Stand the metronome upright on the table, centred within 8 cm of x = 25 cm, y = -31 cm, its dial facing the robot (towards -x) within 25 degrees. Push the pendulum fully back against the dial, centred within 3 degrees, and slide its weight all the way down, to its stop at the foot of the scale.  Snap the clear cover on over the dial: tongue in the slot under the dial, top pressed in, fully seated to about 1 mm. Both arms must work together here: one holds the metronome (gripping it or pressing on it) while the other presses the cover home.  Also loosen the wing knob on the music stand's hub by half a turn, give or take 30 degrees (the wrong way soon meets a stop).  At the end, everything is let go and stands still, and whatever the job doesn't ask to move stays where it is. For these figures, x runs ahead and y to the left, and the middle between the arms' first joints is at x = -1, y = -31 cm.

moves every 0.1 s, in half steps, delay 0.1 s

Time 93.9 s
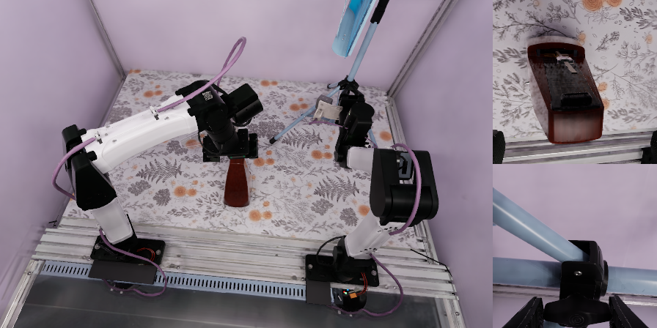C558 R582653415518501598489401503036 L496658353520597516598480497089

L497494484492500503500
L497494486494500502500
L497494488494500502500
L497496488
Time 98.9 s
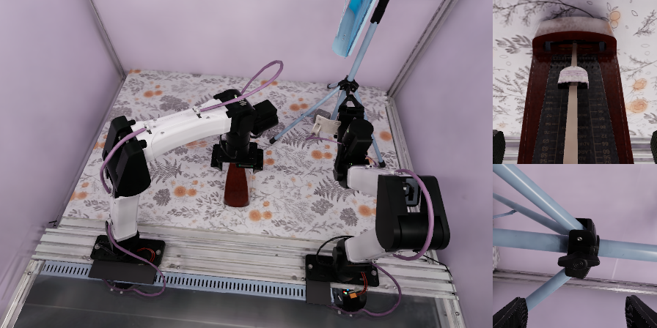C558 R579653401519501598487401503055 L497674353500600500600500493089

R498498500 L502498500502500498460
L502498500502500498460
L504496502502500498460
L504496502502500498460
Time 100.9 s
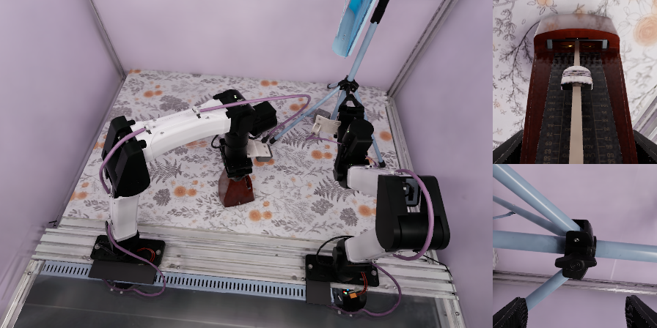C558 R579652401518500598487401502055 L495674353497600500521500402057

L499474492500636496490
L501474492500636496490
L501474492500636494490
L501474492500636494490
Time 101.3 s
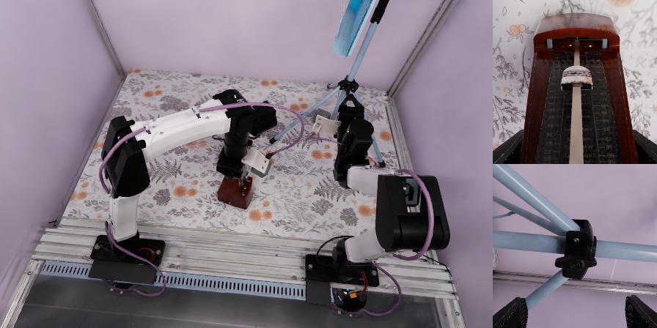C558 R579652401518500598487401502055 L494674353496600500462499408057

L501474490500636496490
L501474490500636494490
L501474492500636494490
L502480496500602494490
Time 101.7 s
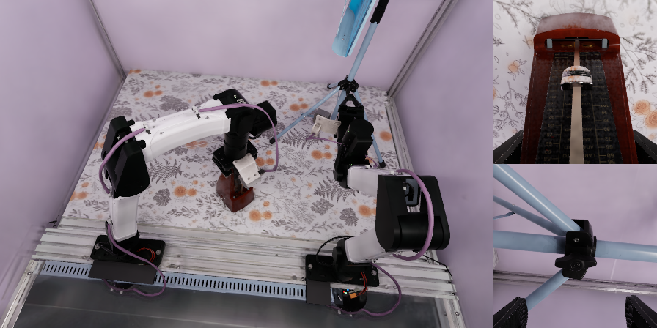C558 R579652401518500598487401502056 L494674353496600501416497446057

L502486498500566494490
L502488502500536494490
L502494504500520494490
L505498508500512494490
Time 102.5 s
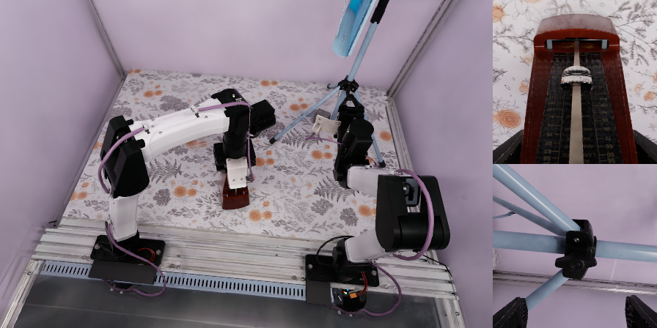C558 R579652401518500598488401502056 L494674354497600501402497479057

L504502506
L506502505
L506500505
L506502505
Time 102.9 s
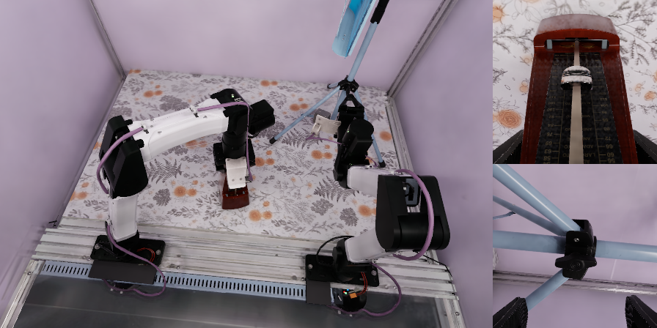C558 R579652401518500598488401502056 L494674354497600501402498480057

L506500503
L506502503
L506500501
L504500500
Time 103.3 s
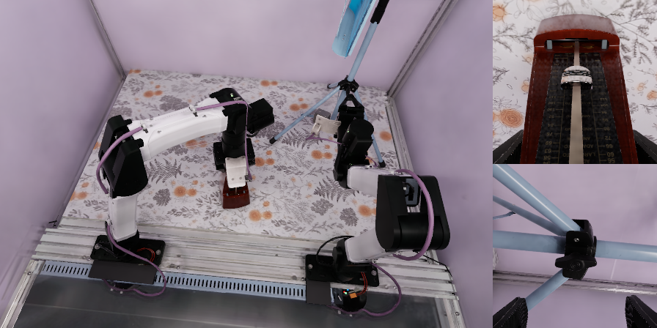C558 R579652401518500598488401502056 L494674354499600501402499480057

hold
hold
hold
hold
R478504480497500512500 L502500498498500500534
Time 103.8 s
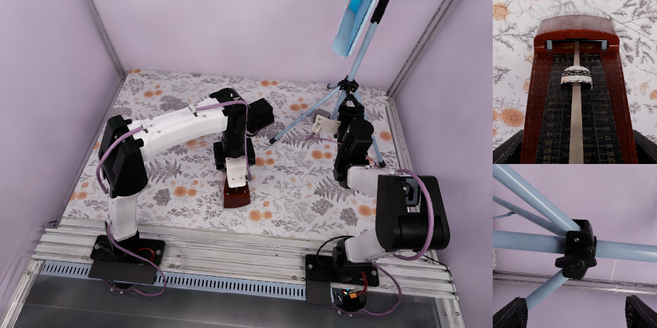C558 R579652401518500598488401502056 L494674355499600501402499480057

R457506459494502525500 L502500498498500500534
R450506448493502531500 L502500498498500500532
R443498439495504537492 L496470500504500496500
R451504438491508541492 L494442504509500487500
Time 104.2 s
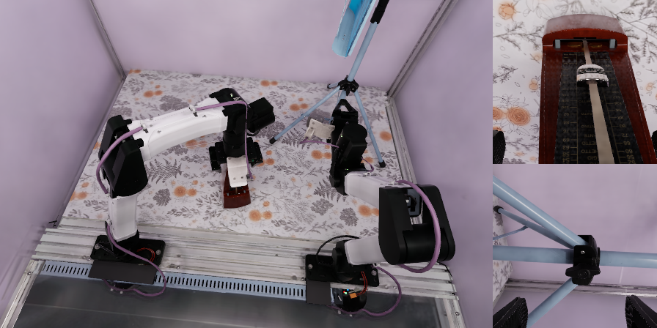C558 R571653396515503599496400504054 L496674355501600502402502480089

R461518443487510537495 L493426507511500483500
R457526441483512540500 L493398509516500477500
R459528439483512540500 L495380510520500472500
R463530443483512536500 L493390507518500474500
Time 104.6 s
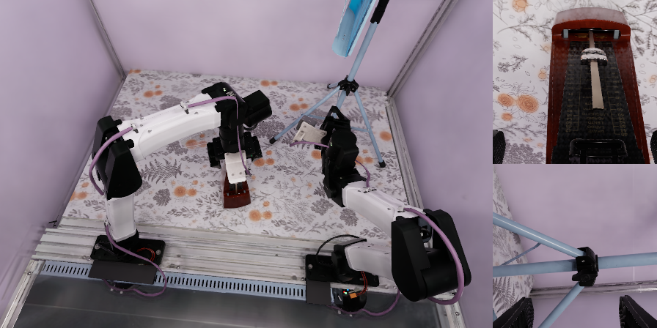C558 R562652388513508599515401506048 L496668357508599506402509480089

R463530439483512538492 L490424501506466479500
R463530437483514540492 L488458499493430485500
R465530443483514534494 L492478497487418489500
R463526443485514535495 L494484497483400487500
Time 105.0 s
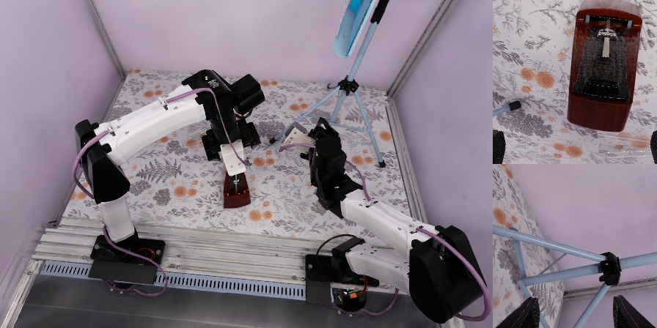C558 R552654379510515598533406511041 L495658357517598511407519467089

R465524443485516537500 L494484499481386486500
R468514448489516535500 L496484498483396485500
R463502447489516539500 L470488504485412485500
R463492447492518543500 L447492510487430487500
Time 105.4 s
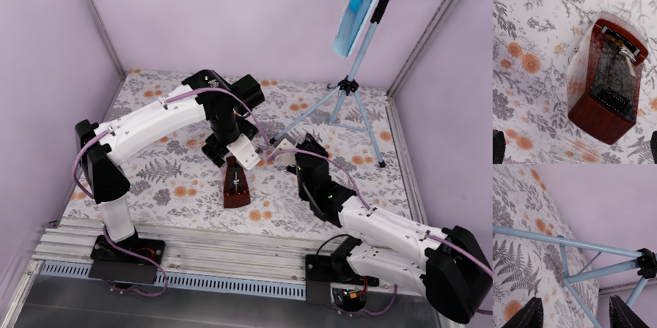C558 R543660371508525596547414519037 L495658357516598511432519429089

R468486454495516539500 L439494511491448489500
R464492451493516539492 L433494520493454487500
R464498449491518539492 L440500525495458484500
R466494457493516535495 L452504522495464484500
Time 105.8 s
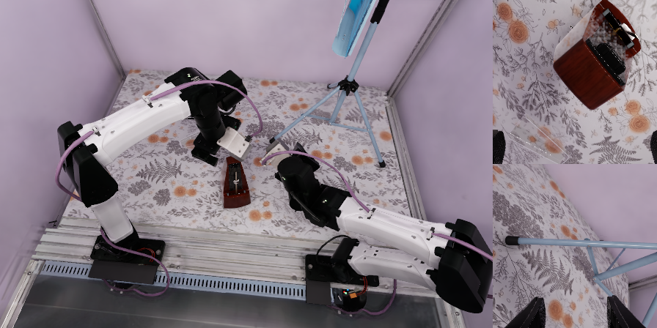C558 R534661363504531595563426522031 L485659360517598510454516412089

R462496455493516537500 L451512534495464484500
R466500453493518539500 L453514540495464484500
R468496458495516533500 L459512536497468484500
R464494457495514535500 L457514544497466484500
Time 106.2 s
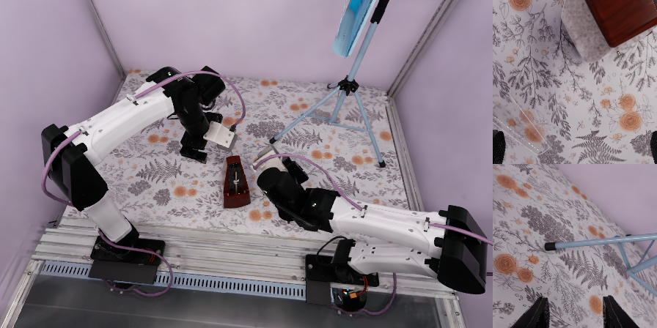C558 R525663356498537593576440525029 L476663365519598509472514405089

R466494459495518537500 L460516547497466484500
R469490460497516532500 L464512545497470484500
R462492459497514534500 L462518551497468484500
R463492461497516536500 L464522555497466484500
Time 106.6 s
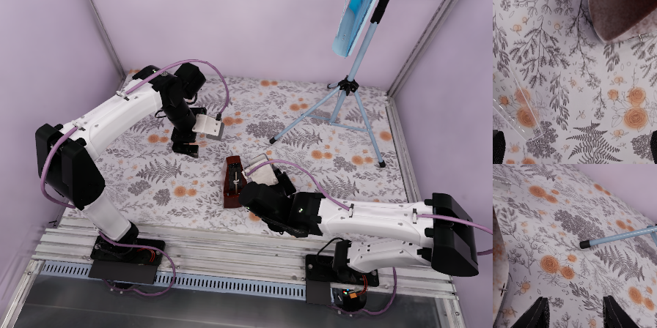C558 R517665349493542591586456527029 L468666372523597510489512401089

R467490465499514534500 L470524551495470486500
R461488463499514536500 L467528561493466487500
R459488463499514538500 L469534565491466487500
R461484469501512534500 L473534560491468489500
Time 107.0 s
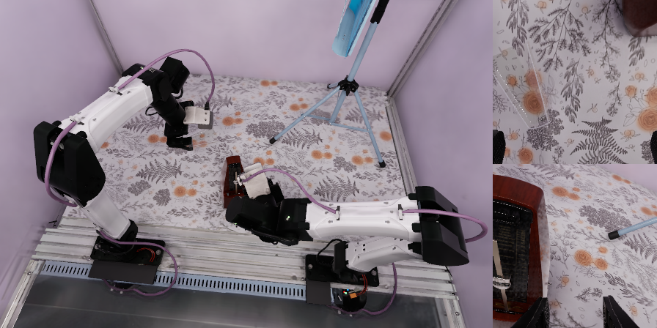C558 R509667342488545589593474526029 L461669381527596512505511401089

R457486467501512534500 L473530564493468487500
R463486471501512534500 L479522564495470486500
R461484471501512532500 L481516564497470486500
R474480482504510524500 L488506553499476488500
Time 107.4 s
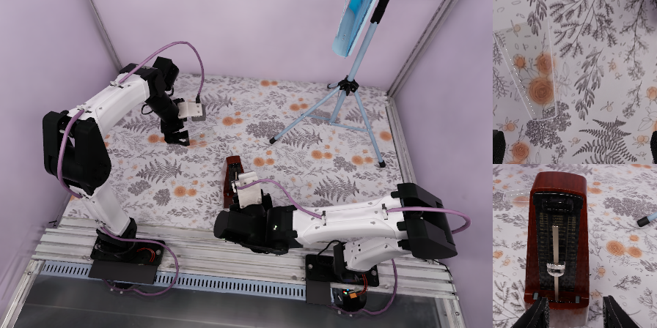C558 R501670336482546587596491525029 L455676389528595510521504402089

R487476493507510515500 L496496550501480490500
R500474502509508507500 L500490546503482490500
R502472504510506503500 L498492546501482490500
R502472504510506499500 L495496541501482492500
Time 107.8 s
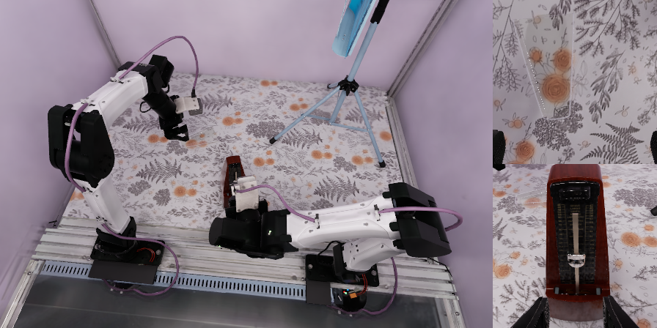C558 R498670334480547586597500523029 L453678394530595512530502405089

R502472504510504499500 L495496537499484492500
R502474504510504497500 L499494532501486492500
R506484503508502495500 L501492532501488492500
R508492503505502494500 L499492532501488494500
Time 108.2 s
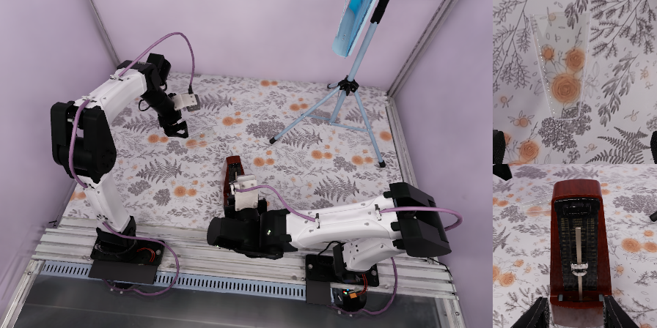C558 R498667334480544588598501521029 L451679398532594512536500407089

R506498501 L501492532501488494500
L502492526502490496500
L503490518502492496500
L503490516504494496500
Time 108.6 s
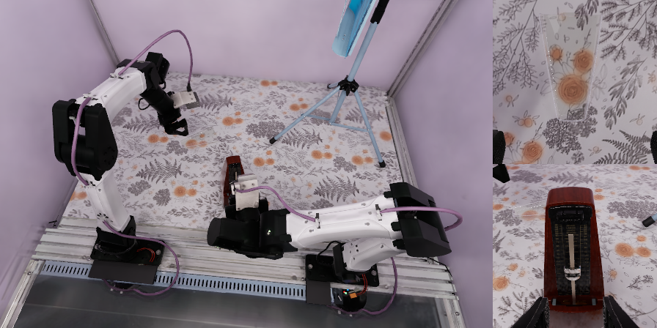C558 R499667335482542589598499520029 L450679400532594513539499408089

L503488516504496496500
L503490516504496496500
L503490514
L503494510
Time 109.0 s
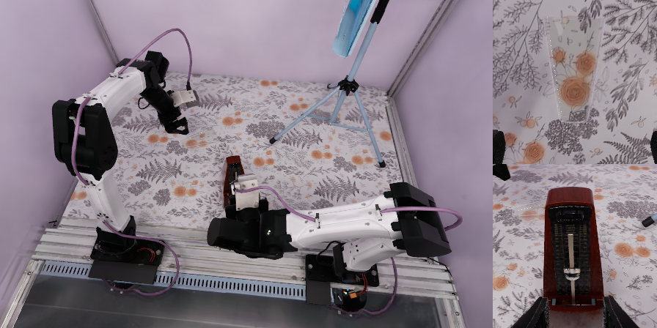C558 R499667335482542589598499520029 L450679401533593514540500408089

L502498504
hold
hold
hold
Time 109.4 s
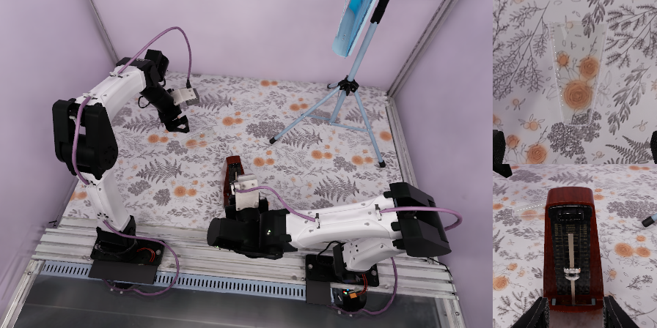C558 R499667335482542589598499520029 L451678402534593515541500409089

hold
R493518515
R488530527
R487540535
R493546537
R495546533
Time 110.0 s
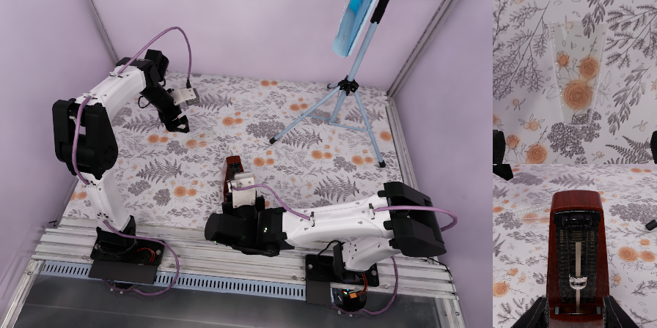C558 R497668338483541590598498520029 L451678402534593515541500409089

R492538527
R494532523
R495528512
R499528512
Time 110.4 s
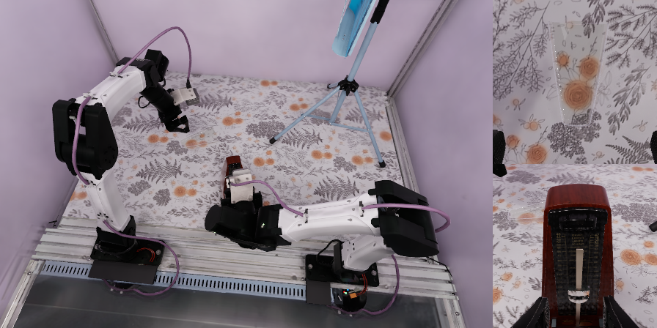C558 R496671342483541590598498520029 L451678402534593515541500409089

R501528514
R503530518
R503532518
R503528514
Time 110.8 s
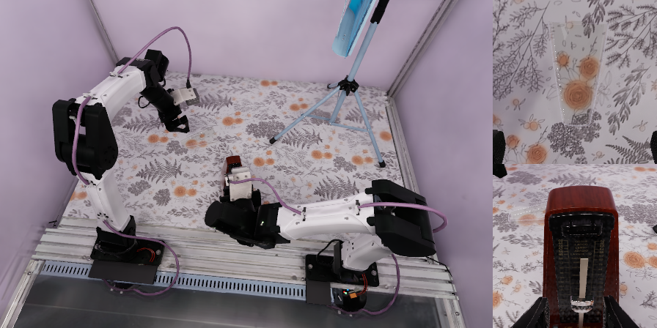C558 R495672344483541590598499520029 L451678402534593515541500409089

R503526508
R504524504
R506522501
R508524501
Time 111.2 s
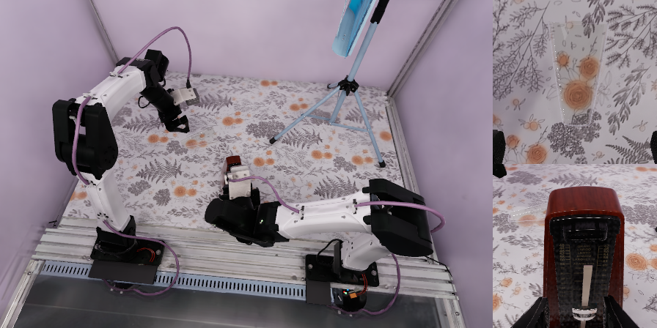C558 R494673345482541590598499520029 L451678402534593515541500409089

R508524501
R508520501
R502510502
hold
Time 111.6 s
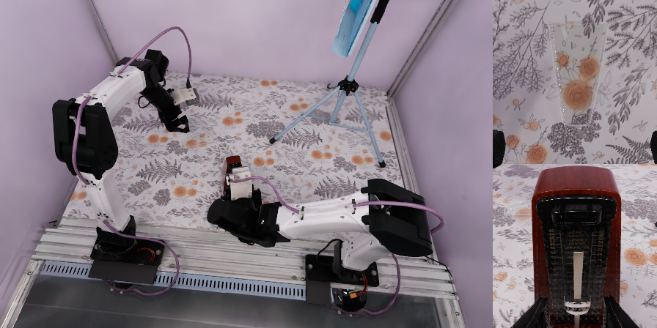C558 R496676345482542589598498521029 L451678402534593515541500409089

hold
hold
hold
hold
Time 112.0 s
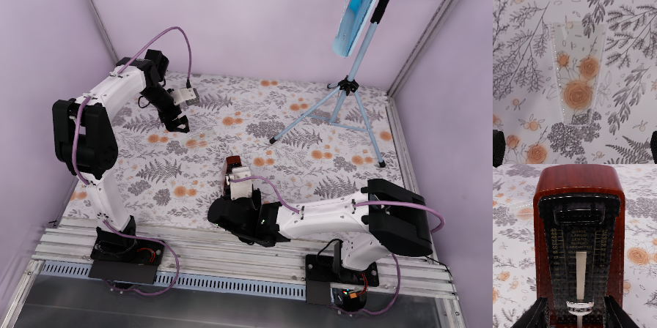C558 R495676345481543588598499521029 L451678402534593515541500409089

R502500500500502500495
R502500500500502500495
R502500500500502500495
R502500500500502500495
R502500500500502500495
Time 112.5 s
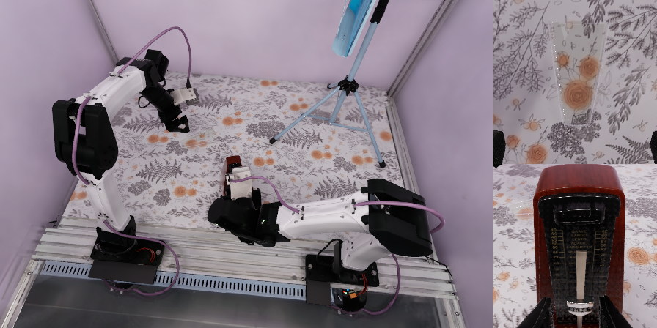C558 R495676345481543588598499521023 L451678402534593515541500409089

R502500500500502500495
R502500500500502500495
R502500500502502500495
R502498500502500500495
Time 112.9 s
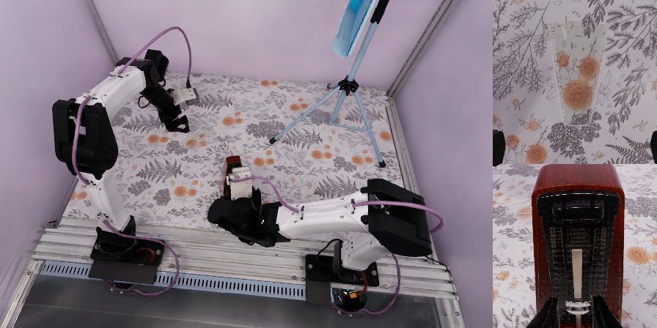C558 R495676345481543588598499521016 L451678402534593515541500409089

R500498500502500500495
R502496502502500500495
R502496502502500500495
R500496500502500500508
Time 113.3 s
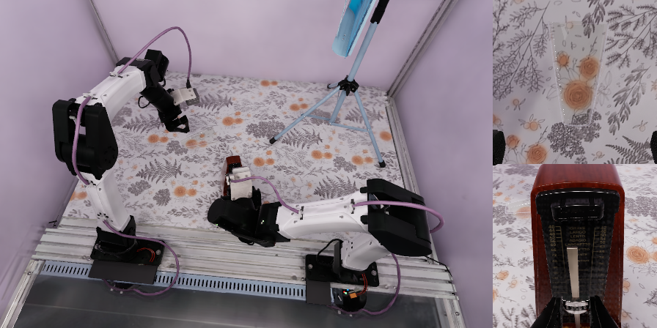C558 R495676345482543588598499521014 L451678402534593515541500409089

R500512502496500498500
R500528502490500499500
R500542504486500497500
R498556502482500496500
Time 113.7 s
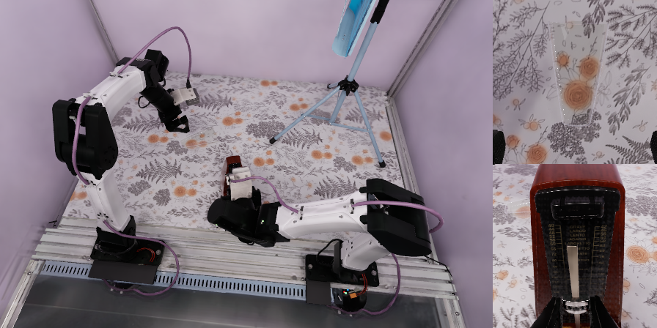C558 R495677345482544588598499521014 L451678402534593515541500409089

R498546502484500497500
R498544500484498497500
R500540500484498497500
R500540500482498498500
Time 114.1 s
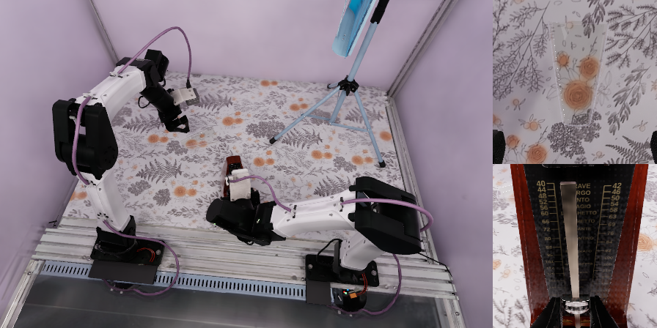C558 R495683346483548586598498520014 L451678402534593515541500409089

R498536498484498497500
R498534498486498499500
R498530498486498499500
R498530498486498499500
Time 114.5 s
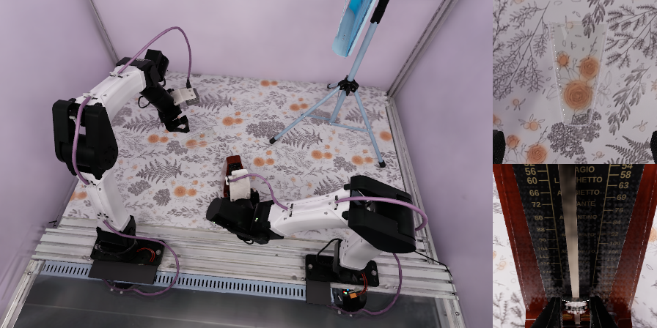C558 R495686346484552584598498520014 L451678402534593515541500409089

R498532498486498499500
R498534498486498499500
R498528498488498499500
R498522498488498499500
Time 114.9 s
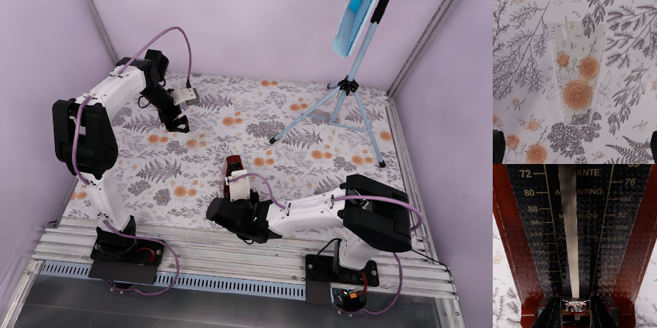C558 R495689346484555582598498520014 L451678402534593515541500409089

R498516496490498501500
R498514496490498501500
R498514496490498501500
R498514496490498501500
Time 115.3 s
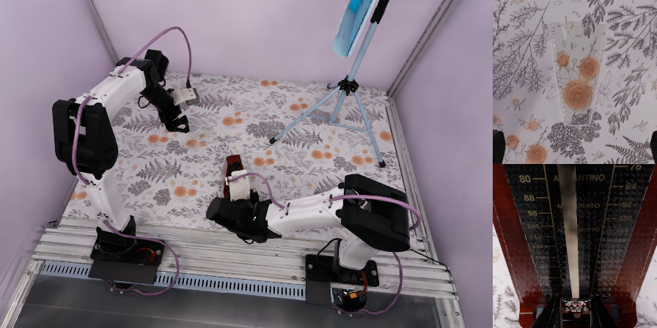C558 R496690346484556582598498520014 L451678402534593515541500409089

R498512496492498501500
R496510496
R498508496
R498508498
R498508498
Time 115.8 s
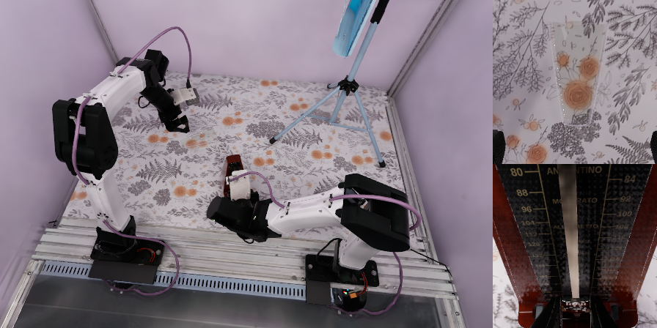C558 R496690346484557581598499520014 L451678402534593515541500409089

R498508496
R498508496
R498508496
R498508496
R500508496
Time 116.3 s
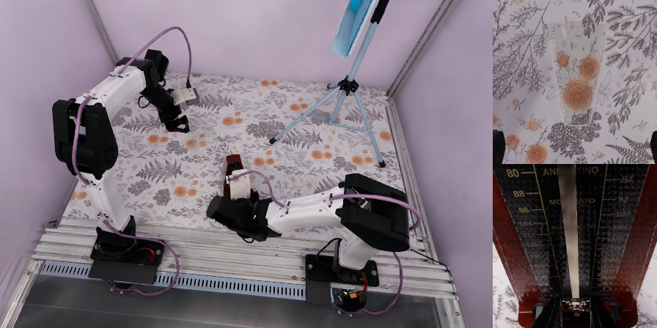C558 R495690347484557581598499520014 L451678402534593515541500409089

R500506494
R500506494
R500506496498498498514 L514526505
R500506494498498498514 L529552512
R500502498500500500510 L542576517500502500500
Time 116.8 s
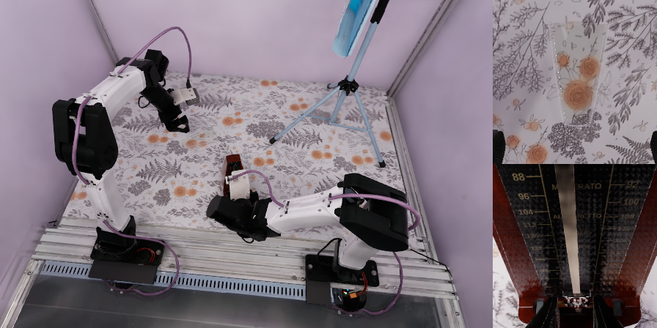C558 R495692346484559579598499521022 L451678403534593516541500409089

R503476492506502501500 L549598516
R506466481506502501500 L551606514
R512458471506504501500 L550600518500502502500
R513432461516502505500 L544592520
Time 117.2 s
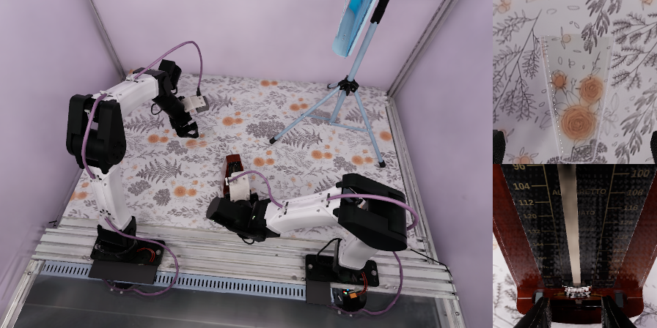C558 R496693344484561577598498522027 L458690405535593514539499408089

R511410465527504510500 L538582519
R508390475535508515500 L531574513
R510402495535512515500 L519552506
R512410505535514513500 L512540503
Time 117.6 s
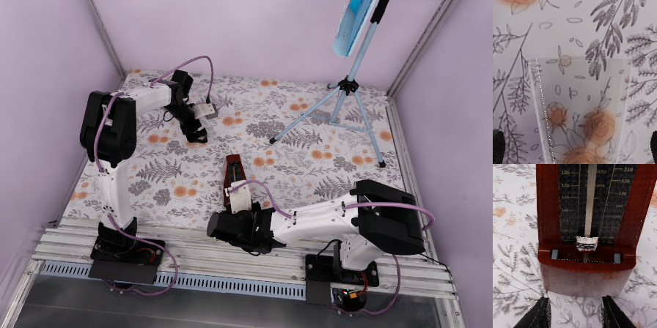C558 R496688335481561577596497527027 L464701408535593514538499408089

R509412507535514515500 L508534497
R506408505536514517500 L505534494
R502406504536512519500 L505538490
R503408508534512517500 L505536488
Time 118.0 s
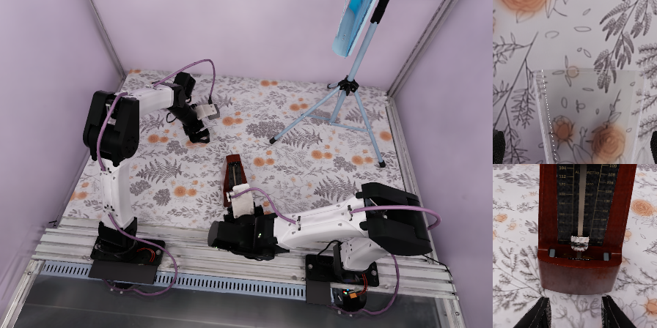C558 R498685333482556581596494526027 L465702410535592516539501408089

R503412510532512517500 L503534488
R501414510530512518500 L503532488
R501416508530512518500 L503532488
R501416508530510520500 L505534488
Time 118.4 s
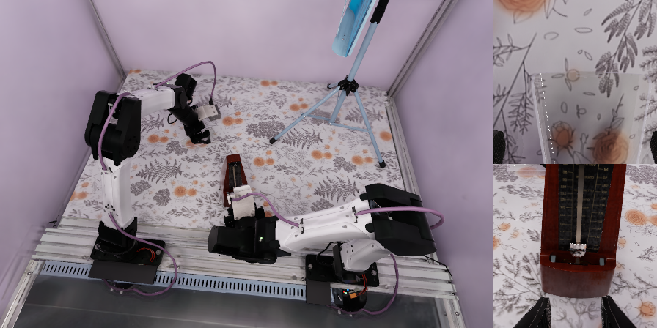C558 R498681332482552584597494525027 L465704410536592516539501408089

R501422510528510518500 L503532486
R501426512526510518500 L503530486
R503432514523510516500 L501526486
R501434514521510516500 L499524486
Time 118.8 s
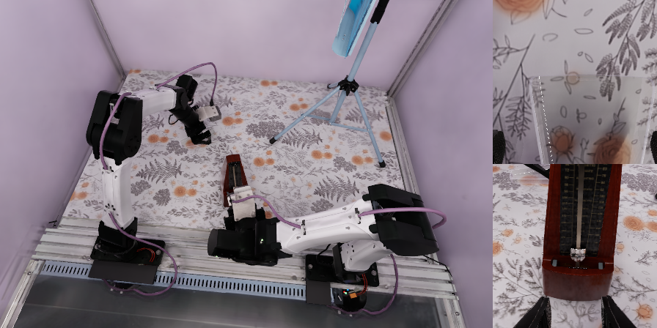C558 R498679331482549585597494525027 L466705410535592516539501408089

R499434512522510518500 L501524484
R497434512522510518500 L499526484
R499440512521510516500 L499522486
R501456512519508510500 L499514492
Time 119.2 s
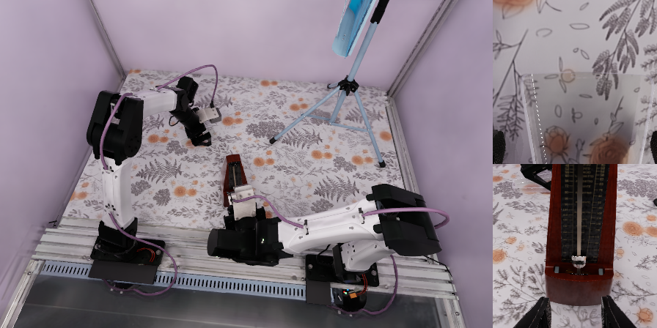C558 R498676331480546586597497524027 L466707409534593515539500408089

R505474512514508505500 L500504498
R505486510510506501500
R502492506506502501500
hold
